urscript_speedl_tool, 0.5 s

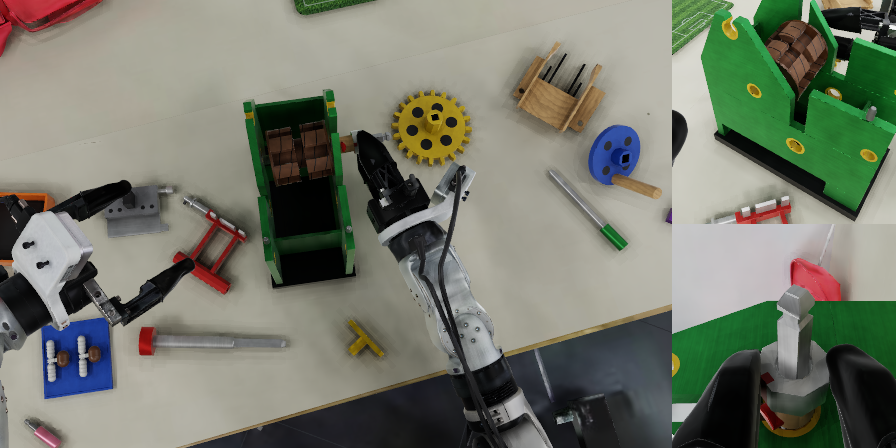R 29 715 273, -44 -1 90, 0 100 1, 25. L -167 606 153, 72 32 61, 64 0 -76, 81. Camera 835, 0 97 25, 100 0 0

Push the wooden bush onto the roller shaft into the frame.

speedl(in_tool([0.001, -0.007, 0.002, 0.23, 0.01, -0.07]), a=5) # right
rq_move(255) # right
speedl(in_tool([0.000, 0.000, 0.000, 0.00, 0.00, 0.00]), a=5) # left
rq_move(0) # left
